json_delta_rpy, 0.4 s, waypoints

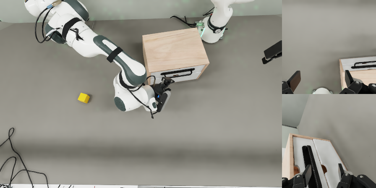R 473 173 161, -45 72 -52, 52 -27 -81, 57. L 524 478 486, -8 2 -100, 5 -100 -3, 88. Camera 797 34 930, -34 -4 -94, 0 100 -4

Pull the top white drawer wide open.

{"right": {"position": {"x": 1.4, "y": 4.9, "z": 2.7}, "rotation": {"roll": 0.9, "pitch": 0.5, "yaw": -0.3}}}
